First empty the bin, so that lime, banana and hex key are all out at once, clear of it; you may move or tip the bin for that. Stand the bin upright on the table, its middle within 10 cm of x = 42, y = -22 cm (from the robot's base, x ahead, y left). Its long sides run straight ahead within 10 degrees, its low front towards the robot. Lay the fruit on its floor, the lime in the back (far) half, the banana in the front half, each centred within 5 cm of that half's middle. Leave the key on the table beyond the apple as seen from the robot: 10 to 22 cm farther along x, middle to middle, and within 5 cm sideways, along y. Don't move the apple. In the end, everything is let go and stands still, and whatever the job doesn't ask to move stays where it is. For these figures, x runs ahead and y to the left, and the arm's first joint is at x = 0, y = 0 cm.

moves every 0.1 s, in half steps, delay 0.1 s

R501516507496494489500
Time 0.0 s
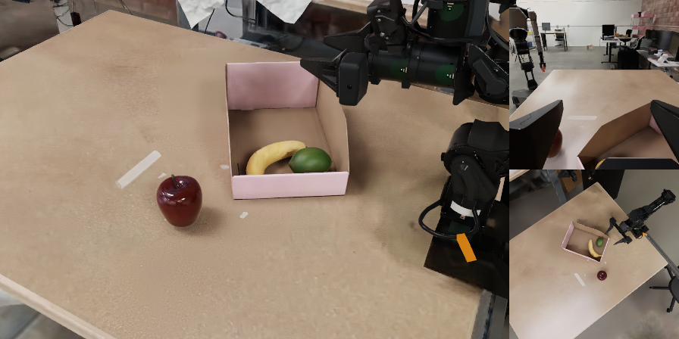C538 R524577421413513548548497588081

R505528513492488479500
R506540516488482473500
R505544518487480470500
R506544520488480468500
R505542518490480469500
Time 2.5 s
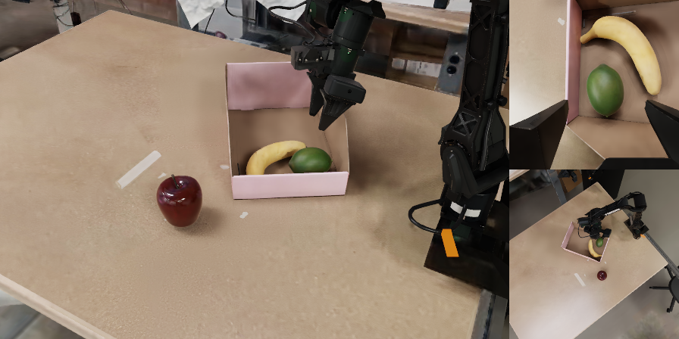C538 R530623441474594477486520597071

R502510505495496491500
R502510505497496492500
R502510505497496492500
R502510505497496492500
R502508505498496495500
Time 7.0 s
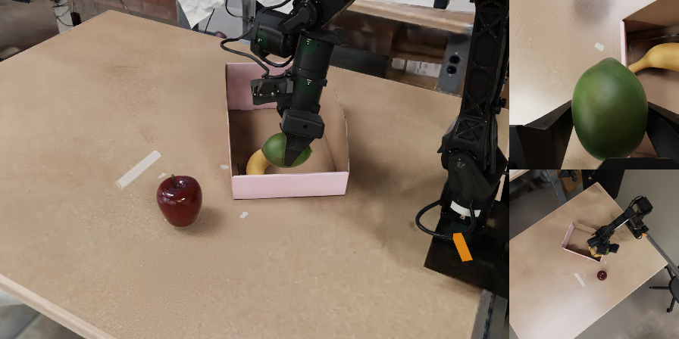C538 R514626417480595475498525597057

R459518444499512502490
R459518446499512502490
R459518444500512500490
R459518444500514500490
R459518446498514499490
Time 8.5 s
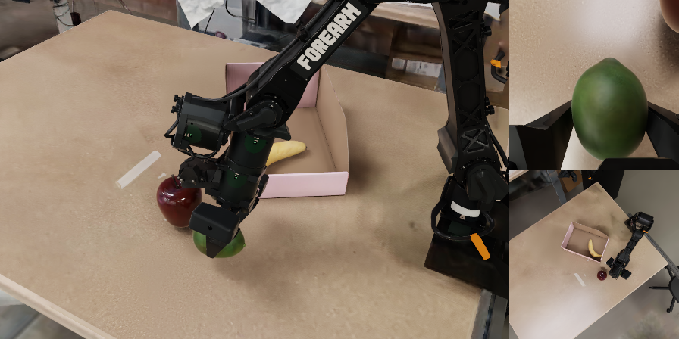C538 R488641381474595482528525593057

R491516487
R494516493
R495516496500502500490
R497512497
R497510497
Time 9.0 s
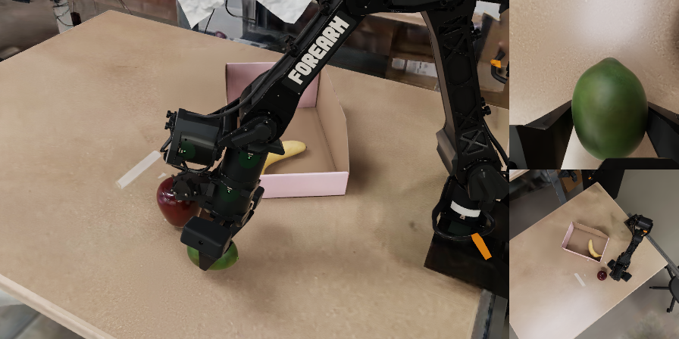C538 R487645380473595483529525593057

R500510496
R499510497
R500510496499502497490
R499506497499502497515
R498502499500500500515
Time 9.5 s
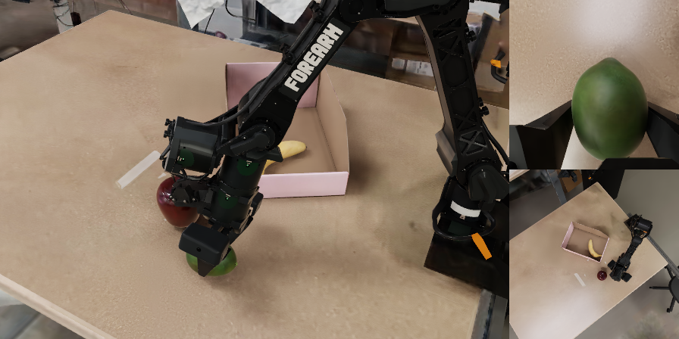C538 R486647379474595483530525592058

R500502500500500500511
hold
hold
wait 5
R505484502502496501500
R512466508501494503500
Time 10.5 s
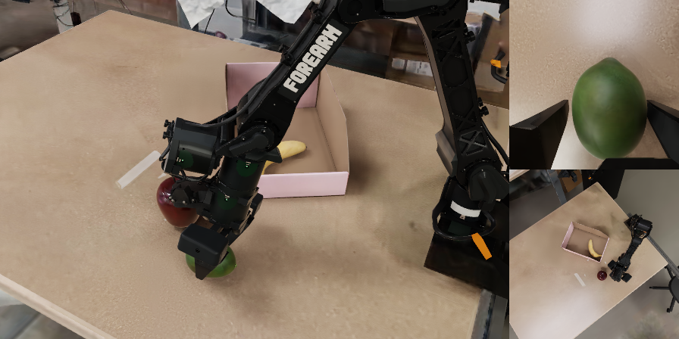C538 R486647379474595483530525592070

R522444519505482504500
R527432532507472508500
R529440544507470508500
R528454550506472507500
R529468557506474505500
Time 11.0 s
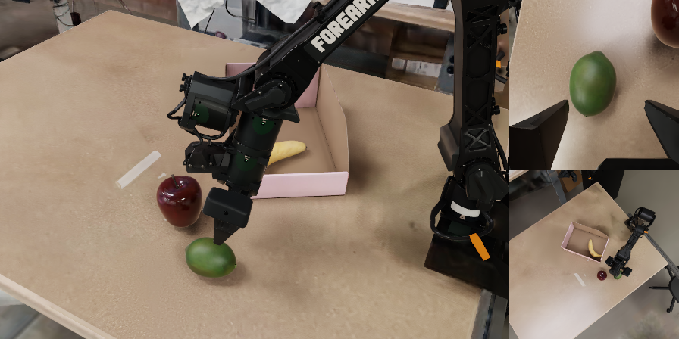C538 R491633386472594482512522597070

R529476562506474505500
R527484567506474507500
R524490568506472507500
R524498568506472507496
R524502568508472506500
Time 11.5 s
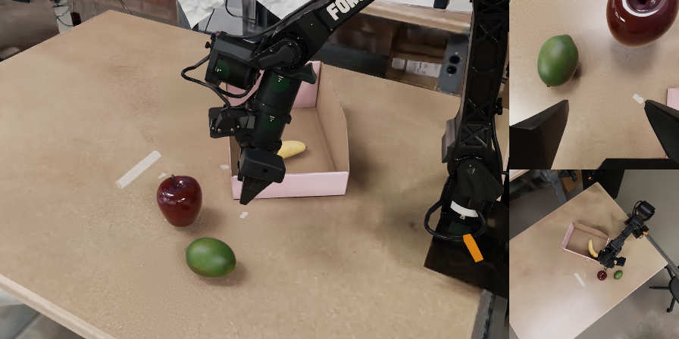C538 R498629402471594480488517598070

R521504569508474506500
R521506571506474505500
R521508569506474507500
R521508569506472507500
R521508569506472507500
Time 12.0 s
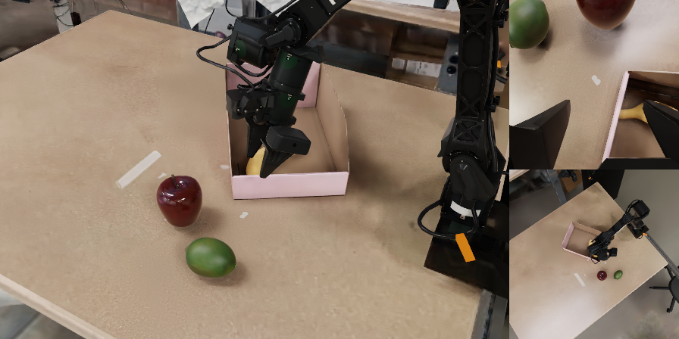C538 R503630419471593478465511593067

R521506569506474505500
R521506569506474505500
R521506569506472505500
R511504543505482504500
R510504535505486504500
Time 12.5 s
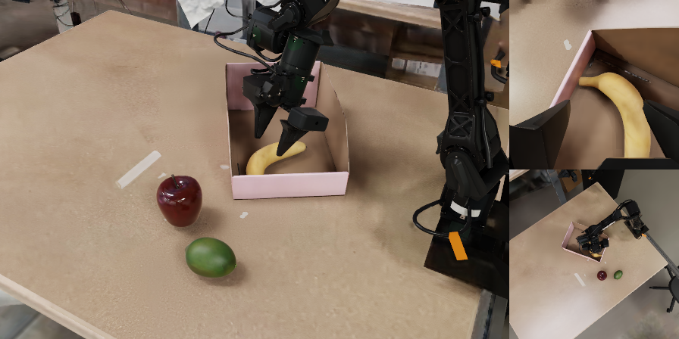C538 R508632435471593476444504583067

R511506538503486503500
R513504543503484503500
R506502525501490503500
R504502520501492503500
R505500522503492503500
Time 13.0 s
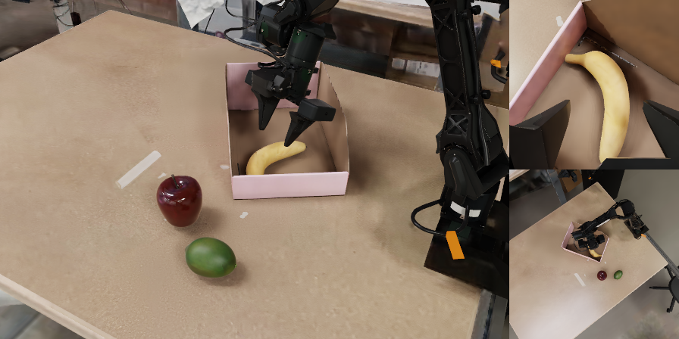C538 R510633443471592475436501577067

R505500522503492503500
R505502518502494501500
R502502514502494501500
R503502512
R502500510502496501500
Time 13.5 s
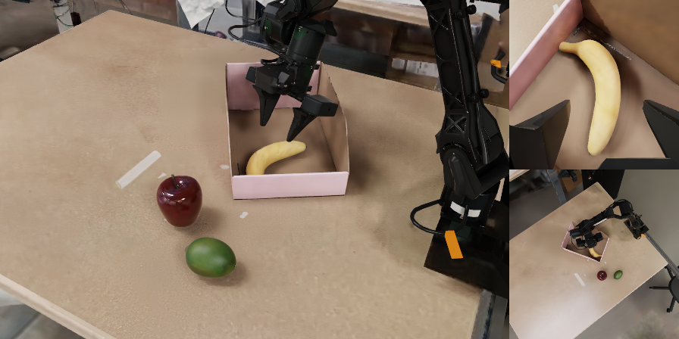C538 R511633447471592474432499573067

R502500510
R502500510500496500500
R503502508499496502500
R502500505
hold
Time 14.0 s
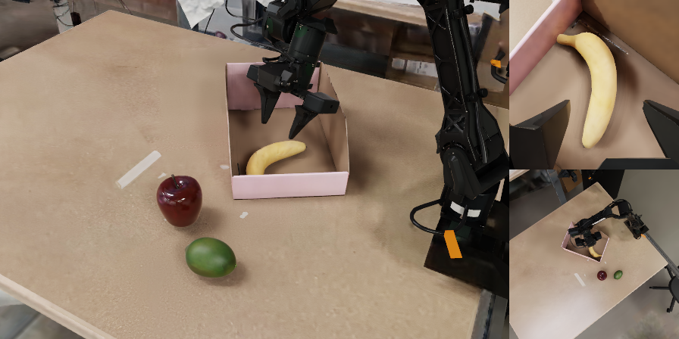C538 R512633449471592474430498571067

hold
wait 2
R495512496
R494526495502502501500
R490542489500506500500
R486550487500506500500
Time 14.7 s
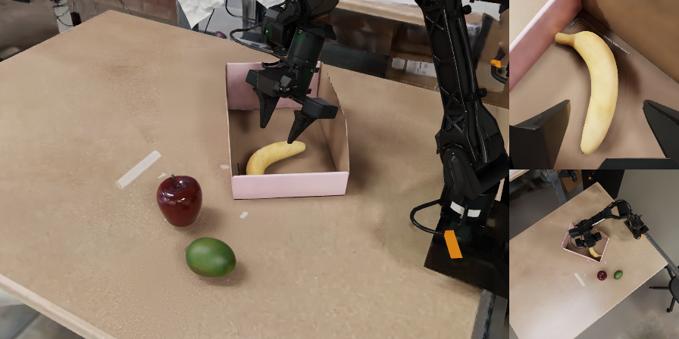C538 R511637449471592474430497571067

R484550486500506500500
R484546486
R489536491
R493526492
R496514498500502500460
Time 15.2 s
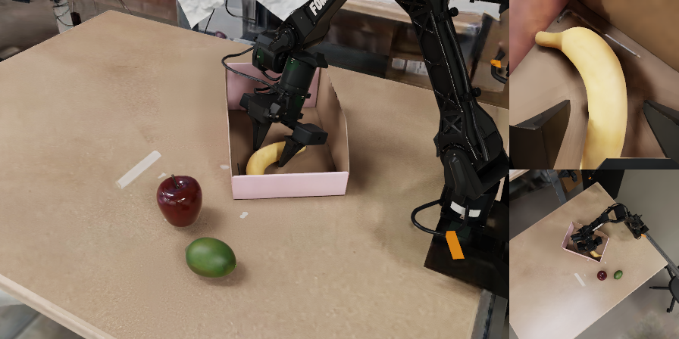C538 R508647446470592475432498574067

R499504497500502500460
R500500500500500500467
R502500501500500500486
R499498502502500501489
R500500500500500500490
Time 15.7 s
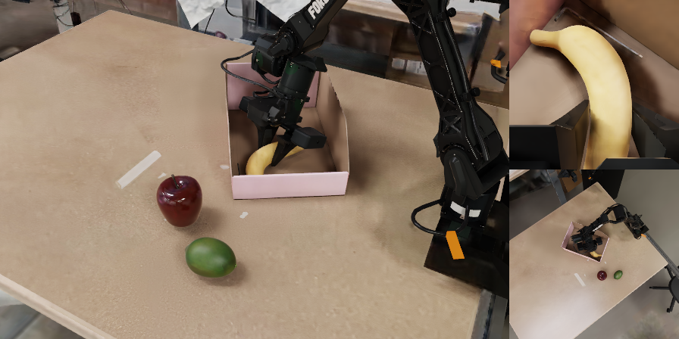C538 R507649445470592476433498574032

R500500500500500500490
R500482500500502500490
R501468498500504500490
R501442498502514501490
R505428494500522500490
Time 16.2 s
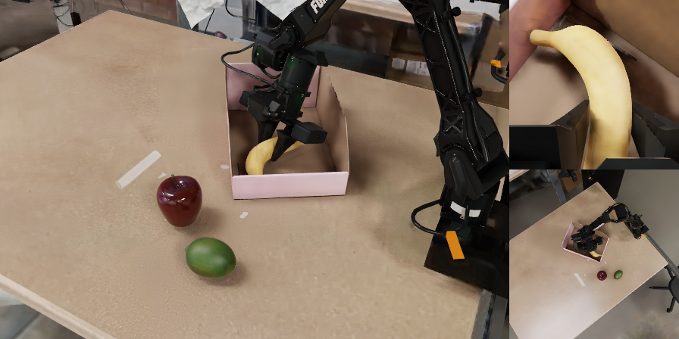C538 R507644445469592477435497576032

R509436484500522500490
R513452475500520500490
R510478483500510500490
R502492495
hold
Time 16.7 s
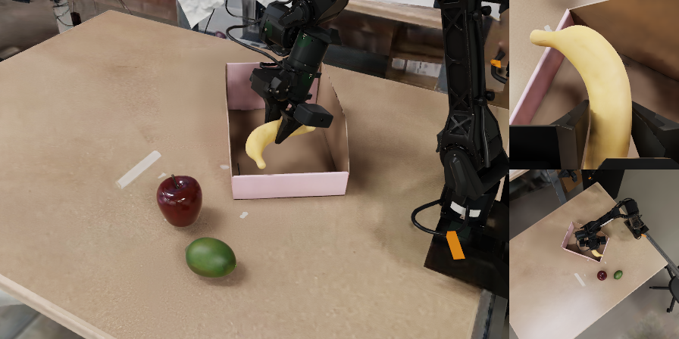C538 R509632442466592481446497584032

hold
hold
R500488489500504500490
R504476482500510500490
R505476465499522502490
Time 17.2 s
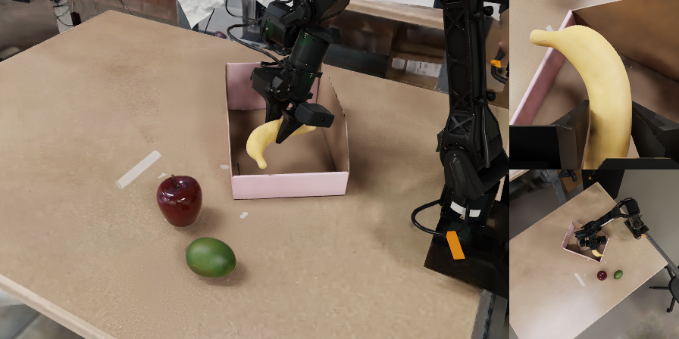C538 R510630440466592482448497586032

R505482450499532502490
R505490441500538500490
R507492442500538500490
R509496442499538502490
R507498442499538502490
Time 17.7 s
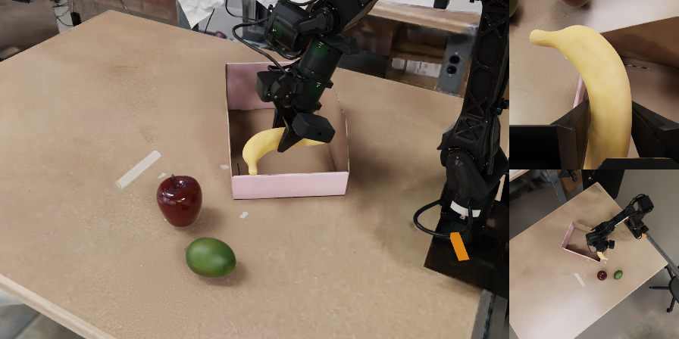C538 R512627427462592493476497597032

R506500439500538500490
R508502440498538499490
R507508442499538502490
R508516444499538502490
R506526448500538500490
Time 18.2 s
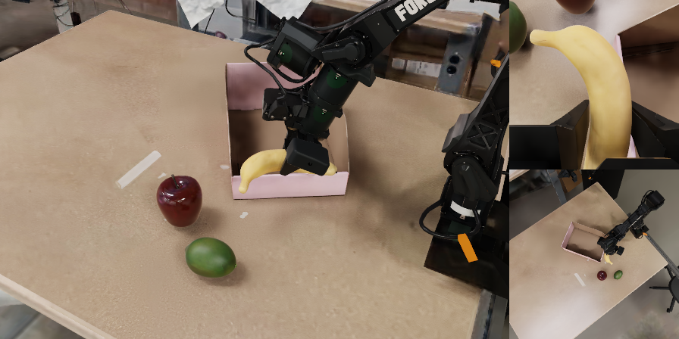C538 R514628414462592504505498600032

R505534454500538500490
R504544462499538502490
R503548473499538502490
R500530485499524502490
R501528492500518500490
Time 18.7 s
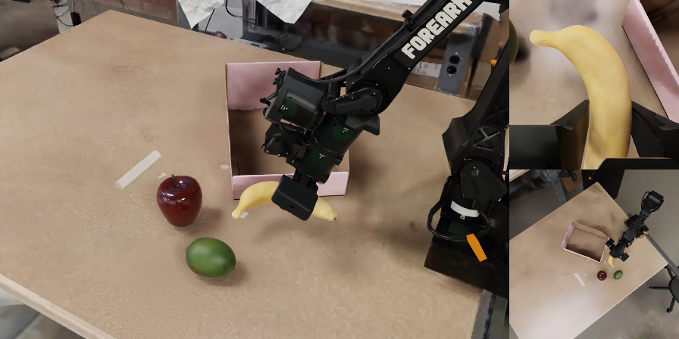C538 R516637405465592516536497593032

R500532496500518500490
R500534496500520500490
R499524497500516500490
R501520498500510500490
R500518500500506500490
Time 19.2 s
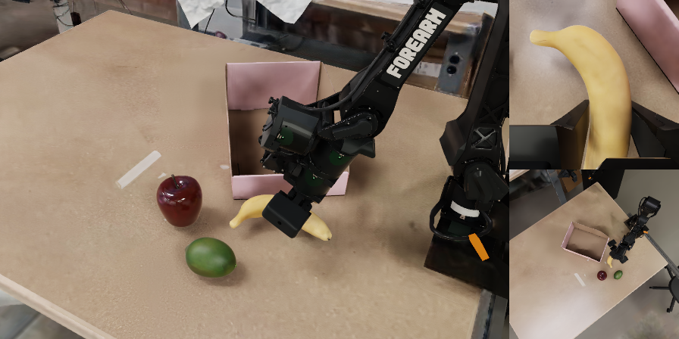C538 R517644404468592521549497587032

R500516500500504500490
R500512500500504500490
R500510500
R500510500500504500490
R500510500
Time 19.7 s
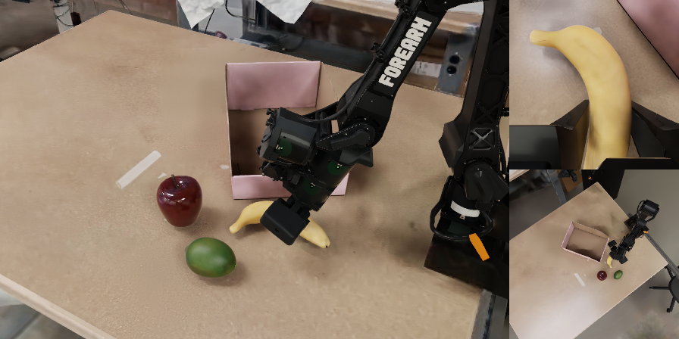C538 R517648404469592522552497585032

R500508500
R499504502500502500518
R500502500500502500518
R500502500500500500513
hold
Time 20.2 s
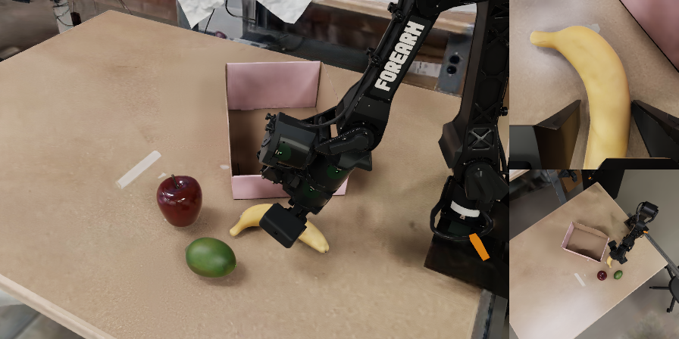C538 R517649404469592523553497584047

hold
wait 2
R503484497500502500500
R511468494498506499500
R507442508496518498500
R502424521493528497500
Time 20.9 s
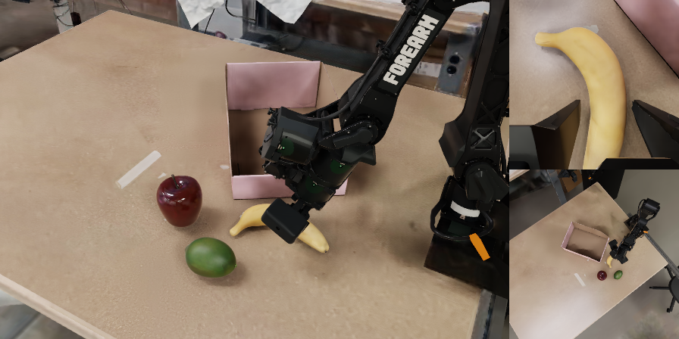C538 R518645403471593523556497583048

R488426536495530498496
R482442545495526498500
R475454550495524498495
R472458551495524498500
R472464553493526497500
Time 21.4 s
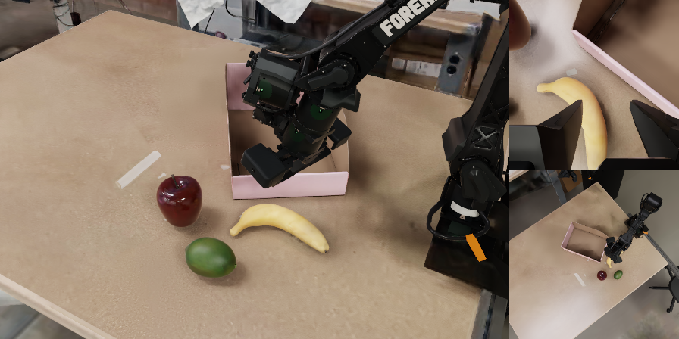C538 R515630413479595524574499567044

R471466555495526498500
R468468556495526498500
R466470555495524498500
R468470556495524498494
R471472555493526497494
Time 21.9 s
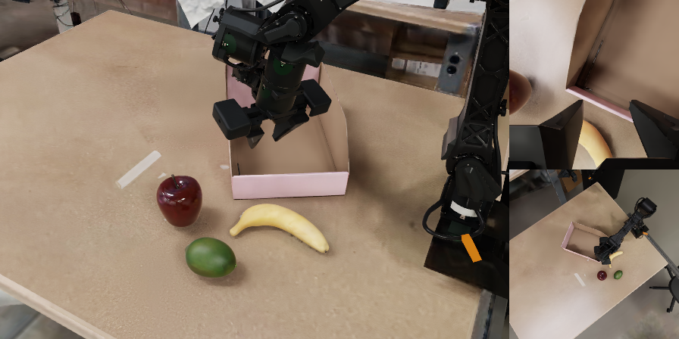C538 R507622427487596524587500550042

R469472554493526497495
R468472556495524498500
R467472558495524498500
R468474556495524498500
R481484533496516498500
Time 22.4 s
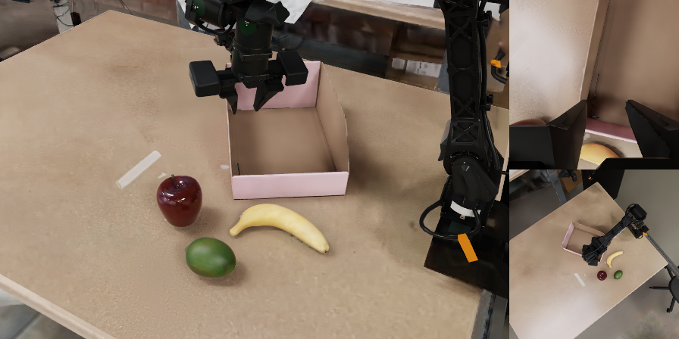C538 R500615440494598521596499530036

R484490530496514498500
R482494531496514498500
R480490535498514499500
R487494523498510499500
R490502517498506499500
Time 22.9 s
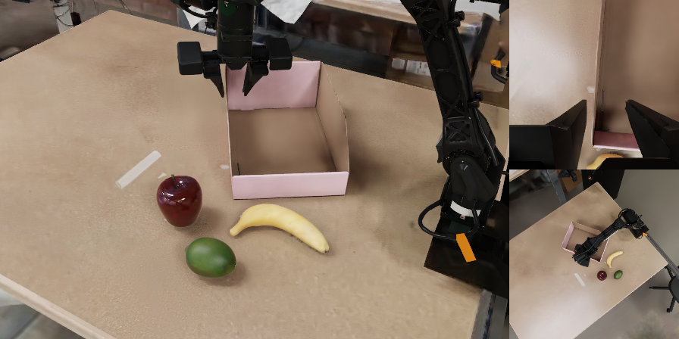C538 R495613448498598519598499517036

R493508516498506499500
R493510515
R495508511498504499500
R496506509
R494504508499502502500
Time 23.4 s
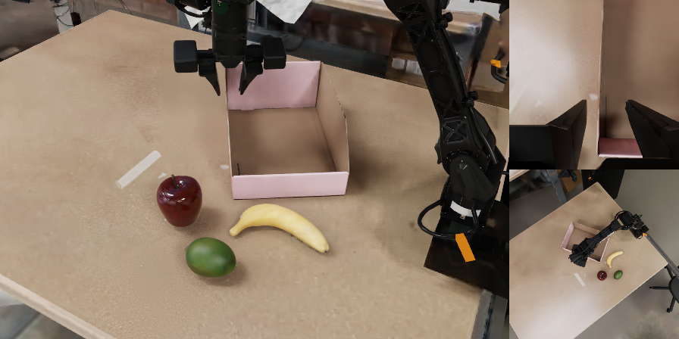C538 R494615451500598517599498513036

R494506508500504500500
R496506509
R497504507
R498502504
hold
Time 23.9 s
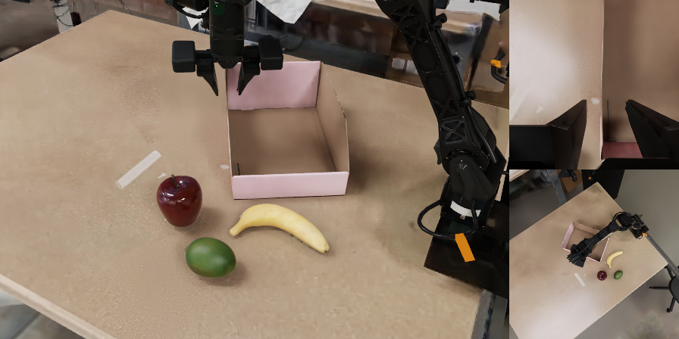C538 R493616453500599517599498511036

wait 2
R498514504499502502495
R499528506498502499495
R499544508498500499489
R500554511498500499491
R500556511500500500494
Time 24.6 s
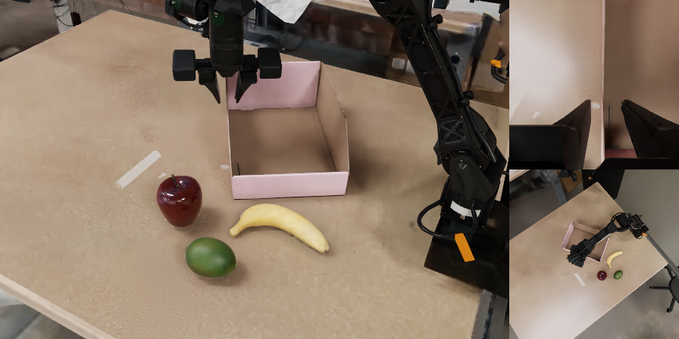C538 R492622454500599517599498510027

R500554509
R499540506
R500530504
R501514503500500500477
R502506501500500500477
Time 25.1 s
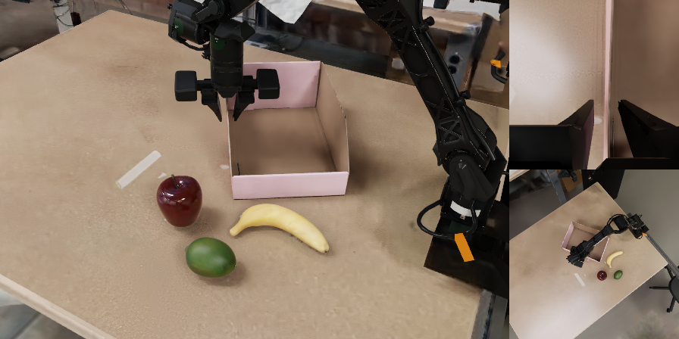C538 R492632456500599517599498510018

R500502500499500497489
hold
hold
hold
R504488500500490500499
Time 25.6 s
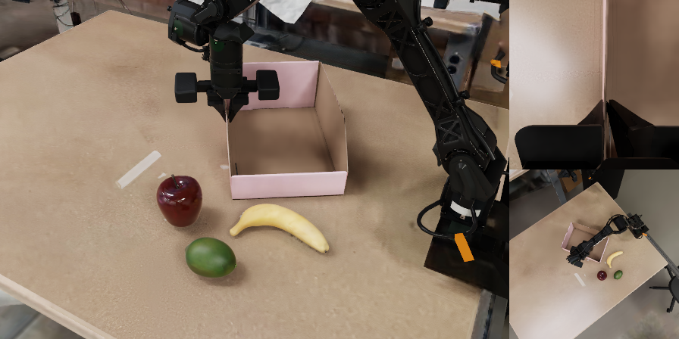C538 R492632456501599516599497510003

R510478502500480500499
R512470503500472500499
R512468503500470500499
R512468503500470500499
R510468502502470501499
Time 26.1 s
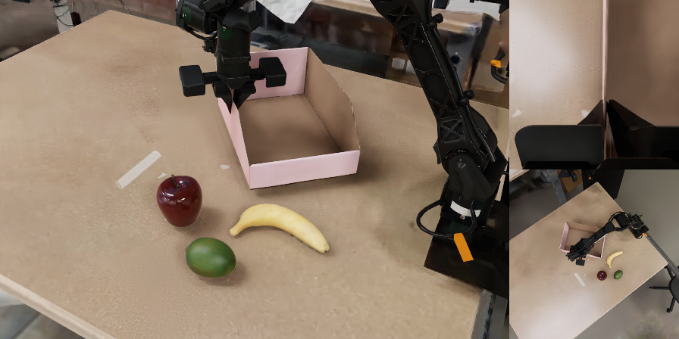C538 R494627457497599516596498529003

R506480501500482500499
R503492499
hold
hold
hold
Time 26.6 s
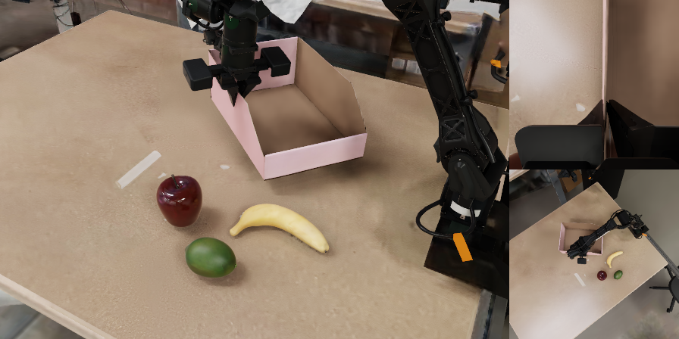C538 R495624457495599515592498540003

hold
R511500505503486499499
R523502508501470498499
R529506509500462500499
R527504508500462500499
R527506508500462500499
R527506508502462501499
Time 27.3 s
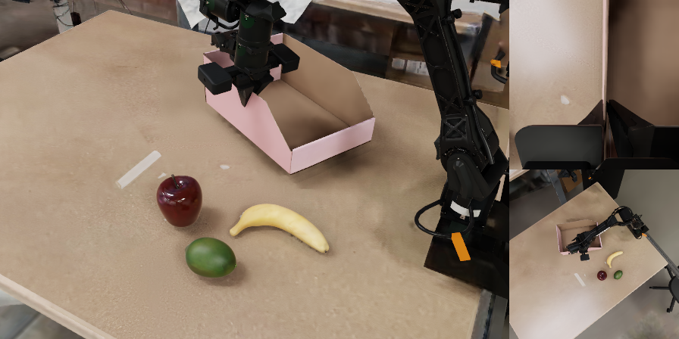C538 R500625459492599513579498561003

R525512507502462501499
R524514506501462498499
R519516506501462498499
R514516504500468500499
R512514503500476500499
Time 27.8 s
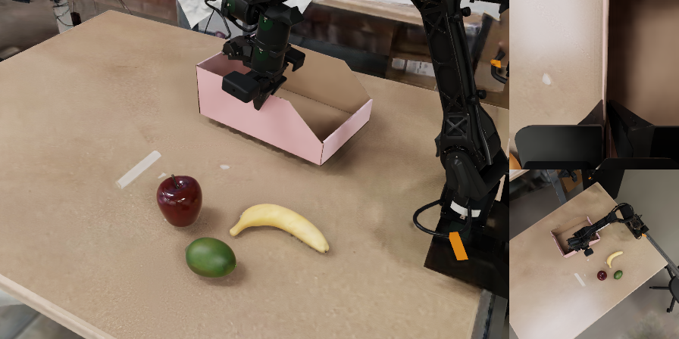C538 R505628461487599510555498584003

R505512502500486500499
R502512501500494500499
R500512500500496500499
R502510501
R500510500500496500499
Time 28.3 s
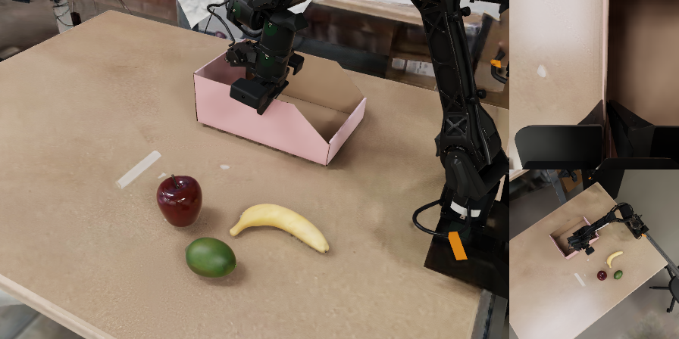C538 R506631462486599509547499588003

R500510500
R500508500
R500504500500498500523
R500502500500498500523
R500502500500500500517
